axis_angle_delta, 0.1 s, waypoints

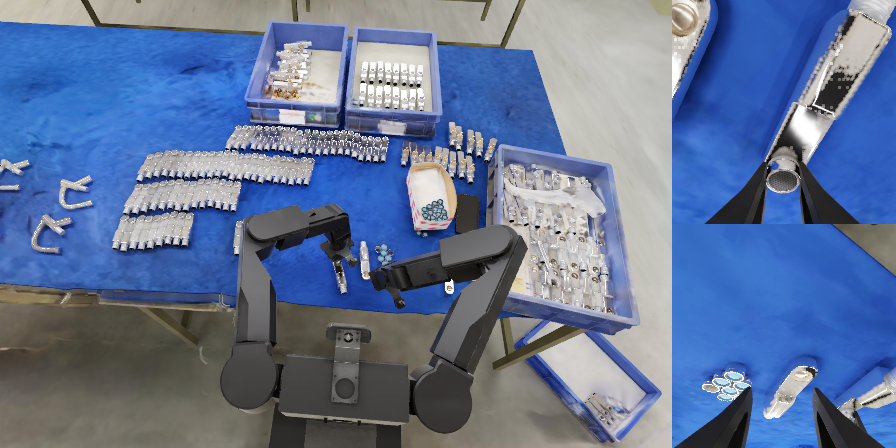R 381 -107 72, 29 14 -95, -48 88 -2, 44. L 459 43 33, -14 -1 -99, -63 78 8, 22. Camera -111 19 1220, 52 3 -86, 7 -100 1

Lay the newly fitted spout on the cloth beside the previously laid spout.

right position: 6.0 -8.8 0.4; rotation: -0.62 0.75 0.23 9.0; gripper: 4.4
left position: 3.8 7.0 5.2; rotation: -0.36 -0.80 0.49 3.5; gripper: 1.2
